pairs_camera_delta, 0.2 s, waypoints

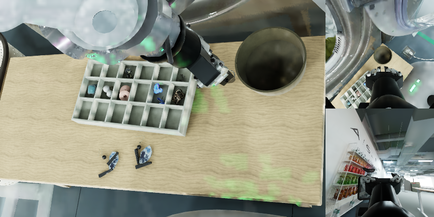R 606 173 -350, 63 -38 -68, 3 88 -47, 98. L 95 -51 695, 53 18 83, 50 72 -48, 18. Camera 933, -42 -31 -85

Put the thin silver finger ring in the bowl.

L: position x=+31 y=-18 z=-4 rotation rx=-1.1 ry=+0.2 rz=-4.3 grip=-5
